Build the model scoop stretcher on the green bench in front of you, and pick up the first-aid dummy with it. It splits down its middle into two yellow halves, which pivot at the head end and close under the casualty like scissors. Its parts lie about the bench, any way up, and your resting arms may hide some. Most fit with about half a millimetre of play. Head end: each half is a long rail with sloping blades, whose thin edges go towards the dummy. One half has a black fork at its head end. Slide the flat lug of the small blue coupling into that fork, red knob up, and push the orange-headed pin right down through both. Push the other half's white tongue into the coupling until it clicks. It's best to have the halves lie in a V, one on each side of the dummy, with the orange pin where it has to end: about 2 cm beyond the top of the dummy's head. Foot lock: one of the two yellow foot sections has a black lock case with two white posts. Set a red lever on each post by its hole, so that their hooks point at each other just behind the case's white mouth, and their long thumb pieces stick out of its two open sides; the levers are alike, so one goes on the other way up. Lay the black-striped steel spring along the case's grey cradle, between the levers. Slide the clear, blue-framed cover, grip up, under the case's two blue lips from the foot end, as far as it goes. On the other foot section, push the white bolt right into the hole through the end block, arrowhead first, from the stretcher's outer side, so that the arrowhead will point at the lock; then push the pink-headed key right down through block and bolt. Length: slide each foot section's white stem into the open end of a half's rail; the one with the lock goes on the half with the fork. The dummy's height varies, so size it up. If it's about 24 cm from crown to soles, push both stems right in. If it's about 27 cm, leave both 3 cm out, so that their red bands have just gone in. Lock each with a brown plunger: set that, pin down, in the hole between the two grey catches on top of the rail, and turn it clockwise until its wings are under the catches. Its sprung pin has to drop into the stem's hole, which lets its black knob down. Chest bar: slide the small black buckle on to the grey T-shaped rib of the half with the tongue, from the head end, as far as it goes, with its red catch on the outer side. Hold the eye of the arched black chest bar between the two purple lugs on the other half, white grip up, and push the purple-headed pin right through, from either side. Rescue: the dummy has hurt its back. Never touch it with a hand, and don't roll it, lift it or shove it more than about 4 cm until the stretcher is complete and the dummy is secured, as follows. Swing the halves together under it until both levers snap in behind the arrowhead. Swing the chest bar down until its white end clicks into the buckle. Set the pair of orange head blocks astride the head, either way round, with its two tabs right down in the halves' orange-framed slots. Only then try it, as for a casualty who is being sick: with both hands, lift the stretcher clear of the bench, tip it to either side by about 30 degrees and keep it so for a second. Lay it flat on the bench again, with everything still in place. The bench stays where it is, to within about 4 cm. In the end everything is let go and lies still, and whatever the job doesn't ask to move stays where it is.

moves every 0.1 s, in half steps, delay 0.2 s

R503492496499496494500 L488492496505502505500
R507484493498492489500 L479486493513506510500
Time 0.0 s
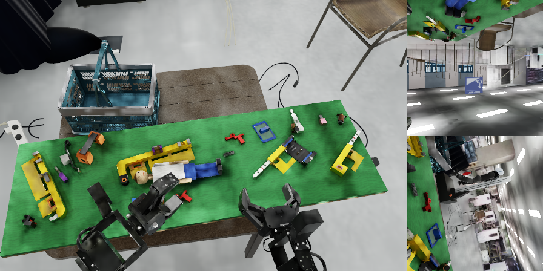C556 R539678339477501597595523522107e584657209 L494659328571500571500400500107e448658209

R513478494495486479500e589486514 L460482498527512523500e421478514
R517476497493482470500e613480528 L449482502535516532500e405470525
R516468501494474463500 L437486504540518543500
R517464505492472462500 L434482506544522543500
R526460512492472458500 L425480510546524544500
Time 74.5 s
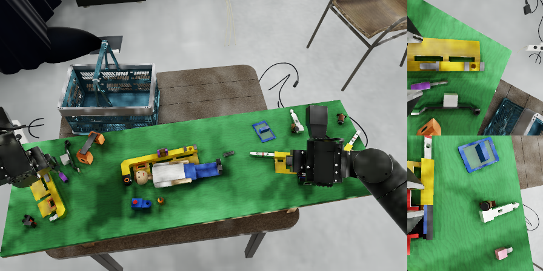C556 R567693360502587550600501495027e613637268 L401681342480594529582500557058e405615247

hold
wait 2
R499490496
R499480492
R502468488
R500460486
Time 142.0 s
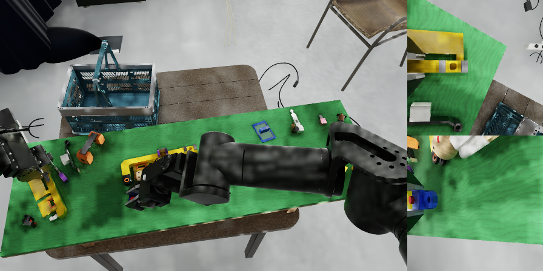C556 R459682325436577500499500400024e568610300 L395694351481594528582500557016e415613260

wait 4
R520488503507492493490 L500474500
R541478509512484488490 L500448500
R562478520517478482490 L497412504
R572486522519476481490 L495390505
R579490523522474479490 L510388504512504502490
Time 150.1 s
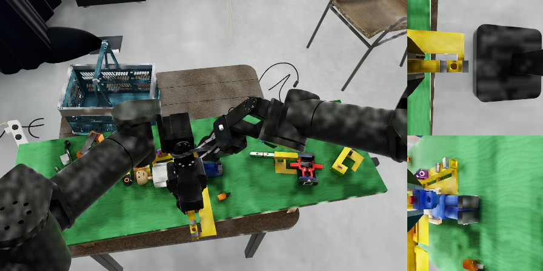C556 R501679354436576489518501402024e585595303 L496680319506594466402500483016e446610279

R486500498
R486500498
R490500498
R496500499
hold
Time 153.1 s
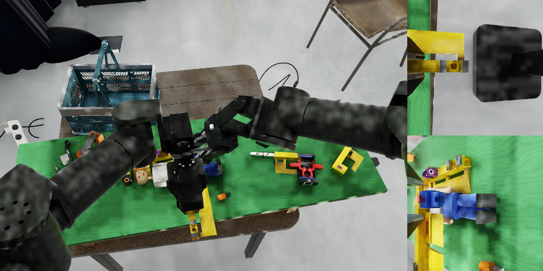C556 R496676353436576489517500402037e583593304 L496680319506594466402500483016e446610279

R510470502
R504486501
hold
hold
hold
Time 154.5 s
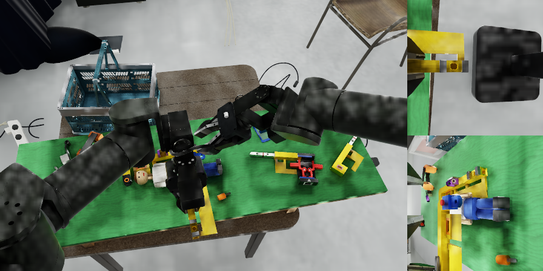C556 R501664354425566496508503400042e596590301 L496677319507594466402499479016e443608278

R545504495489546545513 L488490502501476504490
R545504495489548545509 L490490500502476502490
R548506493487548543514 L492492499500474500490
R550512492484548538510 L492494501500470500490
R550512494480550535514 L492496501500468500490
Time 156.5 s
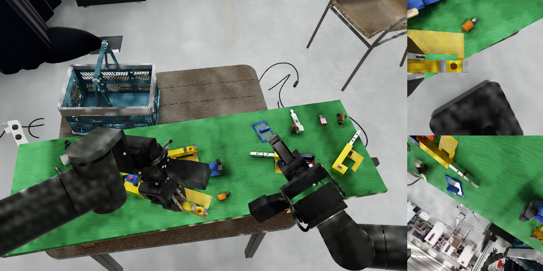C556 R551670356488553584444427538106e625619274 L489678321531594489471499404016e416606265

R540508504452536521500 L490514498498478500490
R538506504452534521500 L492514499498478498490
R540510506452532521500 L490522500500486498490
R538512506450530522500e493500507 L488532498500494500490
R538516506448528522500 L486538500500496502490
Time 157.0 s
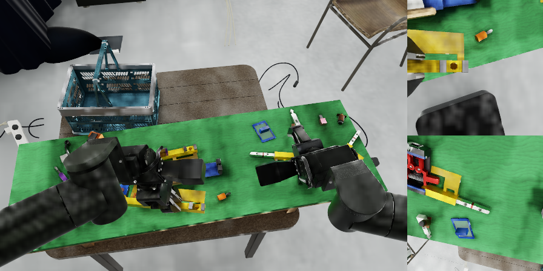C556 R562676355499585553476449582106e624617277 L487681321534594495491498400016e414609262

R536522504448528524500 L486538500500496502490
R528522504454524523500 L490532498
R521520507458520520500 L496528497
R514524504471514514500 L498526498
R509526506485508508500 L498524498
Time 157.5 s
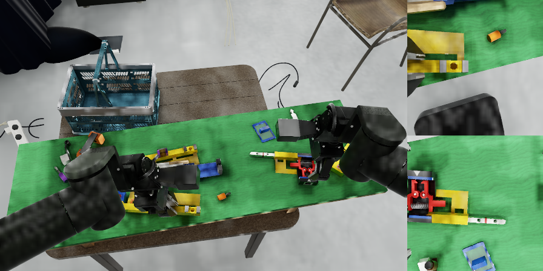C556 R570682354487599510502490599106e621616280 L484688321533594497494499400016e414612261

R504516501493502503500 L498516498
R502508498 L501508496
hold
hold
hold
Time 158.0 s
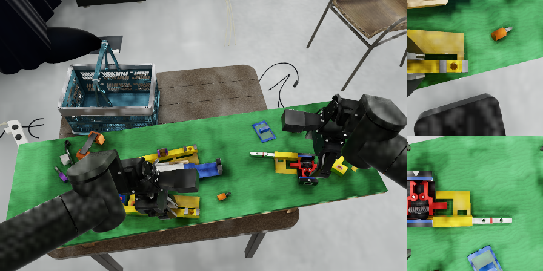C556 R572685355482598501507500600106e618617282 L484692321533594497494499400016e415613260

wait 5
L501506504
L503512507
L504510511
L504504515
L503502517
L501502516
L500502510
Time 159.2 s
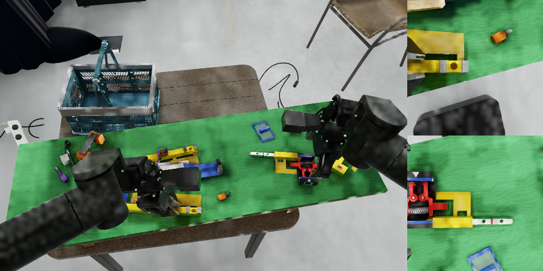C556 R572686355482598501507500600106e618617281 L485693323533594497494499400016e417614262

L500502510
L500502512
L500502510
L500502510
L500502512
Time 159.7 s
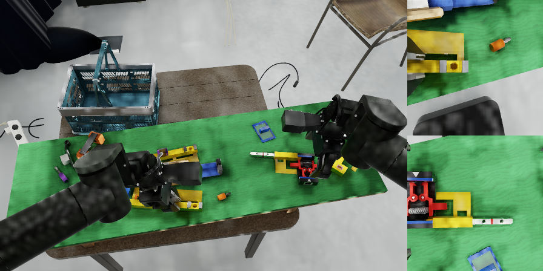C556 R572686355482598501507500600106e618617281 L485693326533594497494499400016e419614263

L499502508
L497502504
hold
hold
L496502499
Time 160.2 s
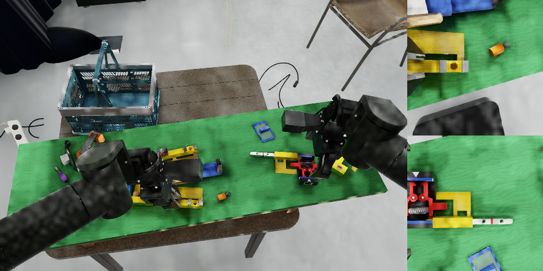C556 R572686355482598501507500600106e618617281 L486693328533594497494499400016e420614264

L494502499
L496502499
L496502499
L496502499
L496502499
L496502499
L496502499
L496502499
hold
hold
L496500497
L497500495
L496500497
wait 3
L502500498
L504500499
L504500499
L504500499
L504500499
L504500499
hold
hold
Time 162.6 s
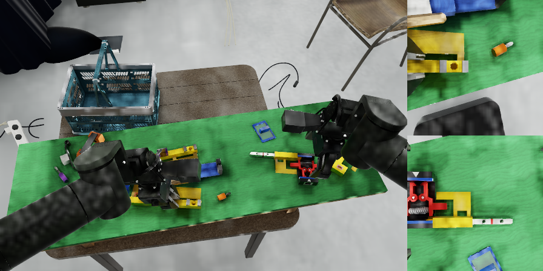C556 R572686355482598501507500600106e618617281 L485693328533594497494499400016e420614264

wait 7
L504500499
L504500499
L504500499
L504500499
L504500499
L504500499
L504500499
L504500499
L504500499
L504500499
L504500499
L504500499
L504500499
L504500499
L504500499
L504500499
L504498499
L504498499
L504498499
L504498499
L504498501
hold
hold
hold
hold
L502498500502500498515
L502498500502500500515
L498500500500500500513
L496500501
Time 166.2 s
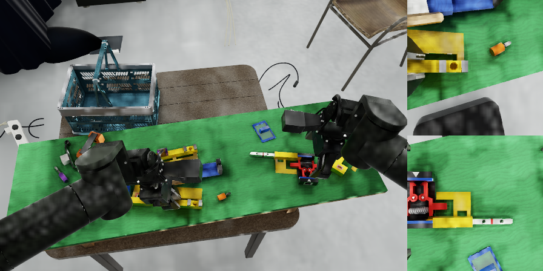C556 R572686355482598501507500600106e618617281 L486693328533594497494499400022e420614264

L497500504
L497498504
hold
L496488501
L491478503
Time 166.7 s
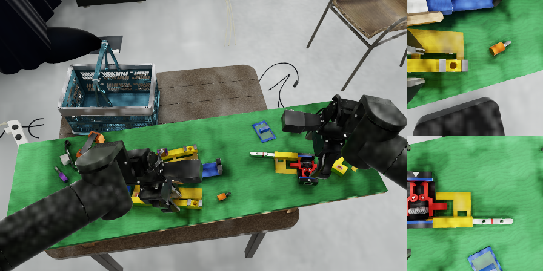C556 R572686355482598501507500600106e618617281 L486693328533594497494499400030e420614264

L487462504
L485452506
L487446508
L487448508
L491466509
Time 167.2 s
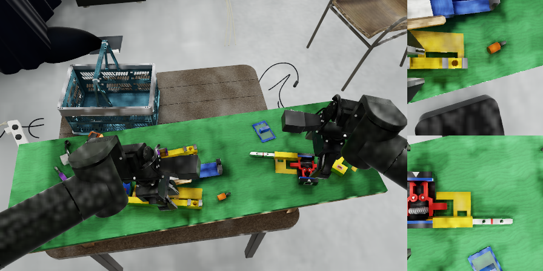C556 R572686355482598501507500600106e618617281 L484687327533594496494498400030e417611264

L493486507
L495496503
L495496503
L495496503
L495496503
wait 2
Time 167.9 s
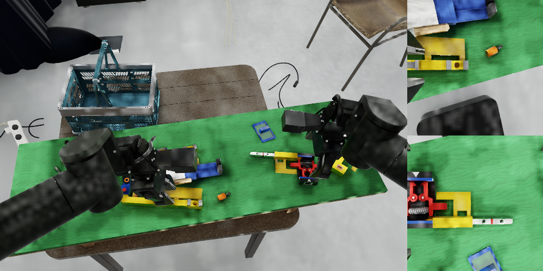C556 R572686355482598501507500600106e618617281 L483682328533594497494499400030e416609263

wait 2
L506490501503494494510
L510478500504488488510
L533486499504478474520
L553498500506470464515
L574516496505464458520
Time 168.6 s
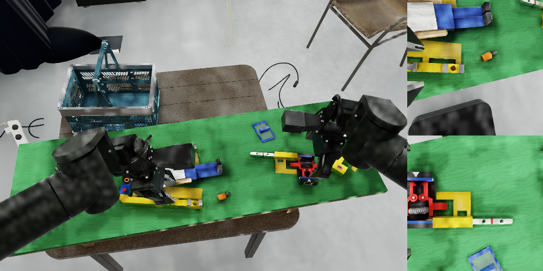C556 R572686355482598501507500600106e618617281 L485678329539592502501502400040e414610261

L586524493505460456513
L582530491505464458508
L576528492504470460500
L556528495502478472500
L541526496499486482500
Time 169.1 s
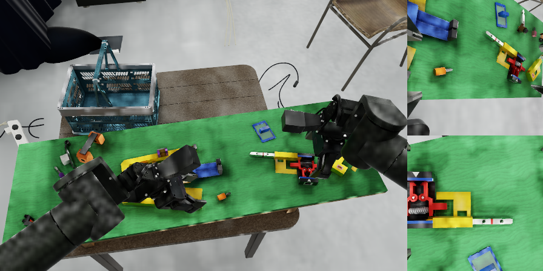C556 R572686355482598501507500600106e618617281 L503680330565572525533503406062e415625252

L522516500499494492500
L510506500
L502502500
hold
hold
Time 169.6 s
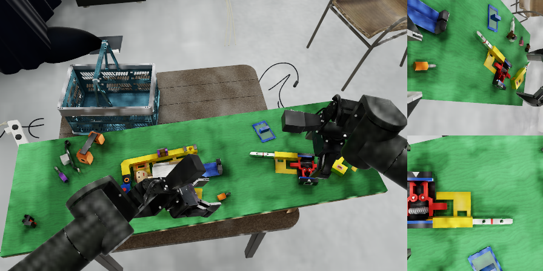C556 R572686355482598501507500600106e618617281 L510684330570564531541500409062e419633248

L506520501500498500476
L512540504500498500476
L522548503498500500483
L527544506498500500495
L527530506
L522522503
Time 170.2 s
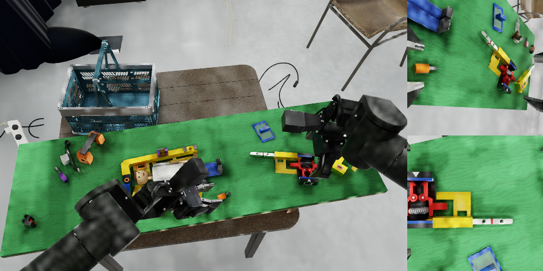C556 R572686355482598501507500600106e618617281 L512690332569564533542500409039e422635248

L512510500500500500462
L507506497500500500462
L505504497500500500474
L503502496498502500488
L503502496498502500488
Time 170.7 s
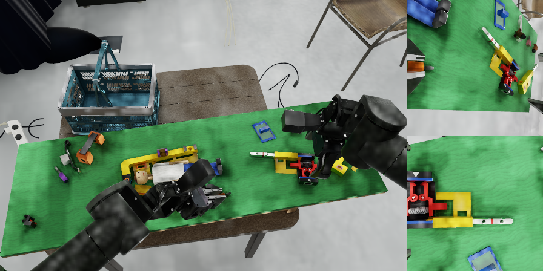C556 R572686355482598501507500600106e618617281 L515694333569564533543500410013e425636250

L502504498500500500488
L502504498
L502502498
L503502496
L503502496
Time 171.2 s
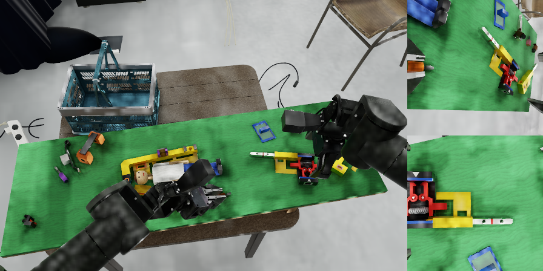C556 R572686355482598501507500600106e618617281 L515694333570564532542500409014e425636250

L503502496
L502504498
L502504498
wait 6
L496484497496498499490
L494466499494494499490
L485456508485482494490
L478452513475470490490
L468456513468460487490
L466456513462456484490
L457462513460454482490
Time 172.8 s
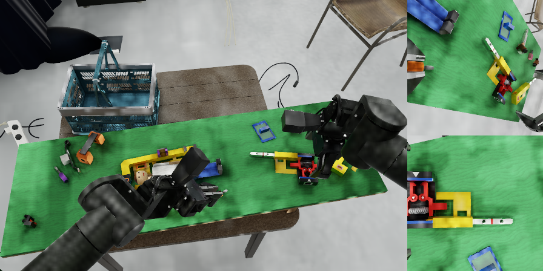C556 R572686355482598501507500600106e618617281 L512688332567567532556483419014e425636250

L453466517460454482490
L447472516458452483490
L447472516458452481490
L447476516459452479490
L445480517458452481490e515506504
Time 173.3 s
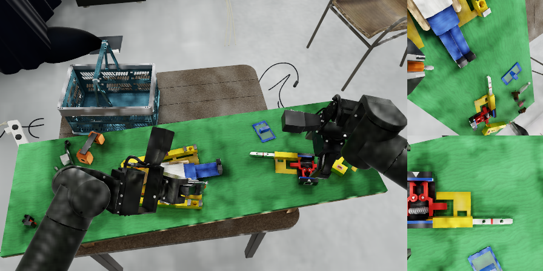C556 R572686355482598501507500600106e618617281 L500681334562571533577451460014e431641248

L445482517458452481490e492494501
L432488518458452485490
L433490514458452485490
L435492512458452483490
L435494512458452483490
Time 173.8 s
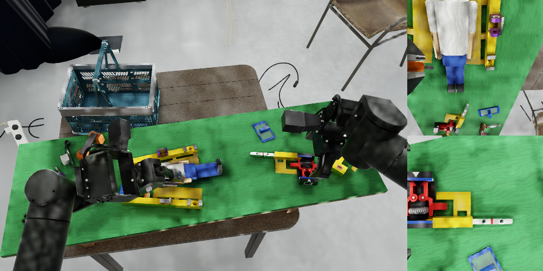C556 R572686355482598501507500600106e618617281 L487677337559574531574435516013e434643248

L435494512456452485490e470492487
L437494512458454485490e465488490
L436498510457456487490
L442496511458454485490
L445496512460452484490e482490499
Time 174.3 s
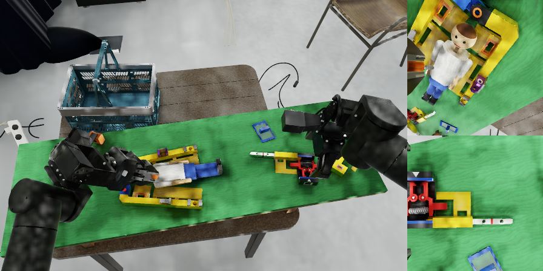C556 R572686355482598501507500600106e618617281 L471676340558578525547443568013e430642245

L449498512460454484490e475484502
L444502509457454487490
L451502513457454487490
L457504513460454485490e489482518
L468508511466460486490e483478516
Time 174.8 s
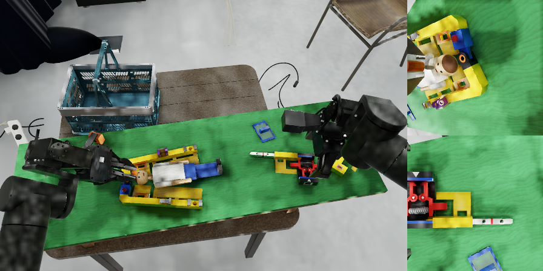C556 R572686355482598501507500600106e618617281 L458678342559579518505474596013e428641246

L468514507471466491490
L481520507483480493490
L489524506492490497490
L493512505
L497500504e490492500
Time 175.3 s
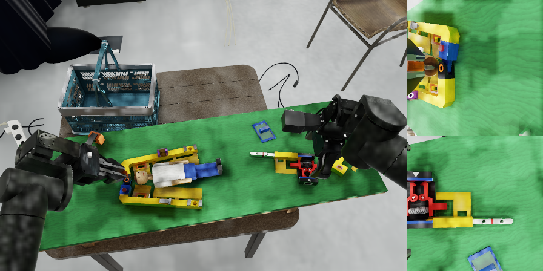C556 R572686355482598501507500600106e618617281 L451683343562577515476500597013e427638249

L499494504e490492500
L493494503
L495494503
L497494504
L497494504
